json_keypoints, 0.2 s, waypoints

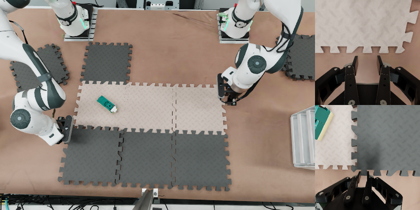R 696 -451 54, -5 -2 -100, 100 -4 -5, 25. L 500 407 73, 1 2 -100, -100 1 -1, 42. Camera 872 45 1041, -32 -2 -95, -2 100 -1
{"right": {"points": [701.4, -448.7, 174.0, 672.8, -450.0, 55.3, 718.2, -451.7, 53.1]}, "left": {"points": [497.9, 405.1, 193.5, 468.5, 407.6, 73.1, 530.6, 406.9, 73.9]}}

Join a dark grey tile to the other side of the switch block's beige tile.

{"right": {"points": [700.7, -449.6, 166.9, 685.5, -450.0, 47.4, 705.5, -450.3, 46.5]}, "left": {"points": [498.0, 405.1, 193.3, 468.6, 407.6, 72.9, 530.7, 406.8, 73.8]}}
